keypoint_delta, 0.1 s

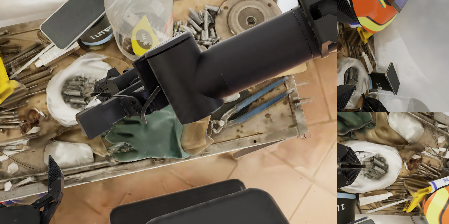R -142 922 195, -51 84 19, -39 -42 82, 7. L -283 859 60, -9 27 96, 100 4 8, 103. Camera 1034, 0 99 16, 100 0 0

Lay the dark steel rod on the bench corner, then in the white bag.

R474522505496496507501502495 L500500500
